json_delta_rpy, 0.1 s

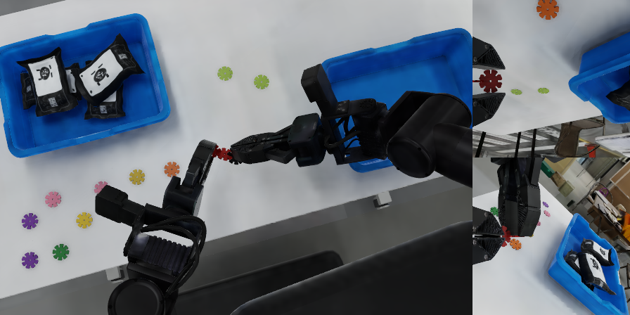R 356 -12 113, 18 86 -48, 68 -46 -57, 2. L 371 46 104, 68 -46 -57, 47 -32 82, 31. Camera 149 49 1008, 21 -6 -97, -26 -97 0

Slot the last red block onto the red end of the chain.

{"right": {"position": {"x": -0.3, "y": 0.1, "z": 0.0}, "grip": 0.00}, "left": {"position": {"x": -0.4, "y": -0.4, "z": 0.2}, "grip": 0.15}}
